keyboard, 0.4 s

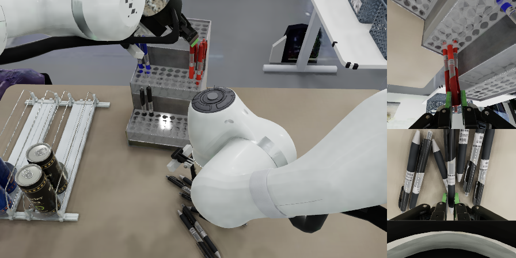R 82 695 339, 12 99 -8, 54 0 84, 10. L 6 452 657, 46 81 36, -58 -3 81, 15. Camera 719, 2 76 65, 100 -2 0

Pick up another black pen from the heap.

R> a6 r37 w5 q2 j5 x10 L> a1 z15
